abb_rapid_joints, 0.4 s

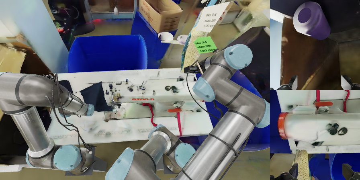R joints 46 -127 111 -96 -70 -41, 375 -352 883, 50 -1 -87, -2 100 -2, 88. L joints 83 -64 141 -233 -31 -20, 478 612 661, 56 80 -21, -82 57 1, 88. Camera -82 -25 1459, 52 -2 -86, -1 -100 2
T_ROB_R: MoveAbsJ [45.8,-127.3,110.5,-96.0,-70.1,-41.2], vmax, fine, tool0;
T_ROB_R: g_MoveTo 87.6;
T_ROB_L: MoveAbsJ [83.5,-64.4,141.0,-233.0,-30.8,-20.1], vmax, fine, tool0;
T_ROB_L: g_MoveTo 87.6;

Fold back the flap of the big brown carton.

T_ROB_L: MoveAbsJ [90.7,-70.9,137.3,-226.0,-37.3,-16.4], vmax, fine, tool0;
